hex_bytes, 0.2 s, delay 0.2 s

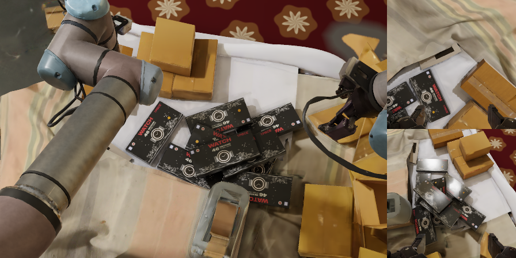R 293 897 408, -33 93 19, 50 0 87, 87. L -199 1003 545, 0 100 2, -55 -1 84, 87. Camera 1271, 0 92 38, 100 0 0

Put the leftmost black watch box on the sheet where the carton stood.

7F77FD7F57FB7FE80B000800800800800800800006
